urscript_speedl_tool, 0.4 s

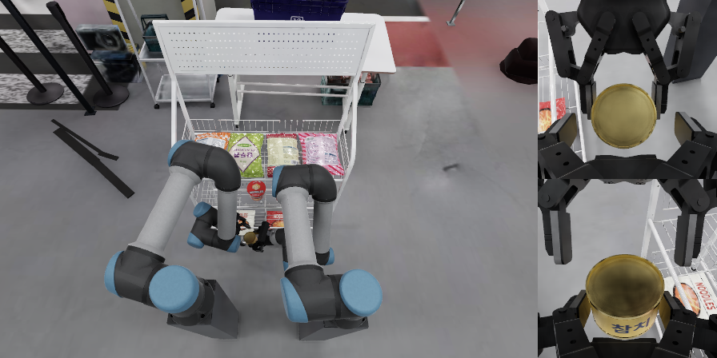R -83 1392 501, -70 69 18, 25 0 97, 58. L -114 1364 507, 67 72 -17, -24 -1 -97, 85. Camera 1033, 0 85 53, 100 0 0

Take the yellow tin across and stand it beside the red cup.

speedl(in_tool([0.000, 0.000, 0.000, 0.00, 0.00, 0.00]), a=5) # right
rq_move(201) # right
speedl(in_tool([-0.001, 0.001, 0.011, 0.00, 0.00, 0.00]), a=5) # left
rq_move(0) # left
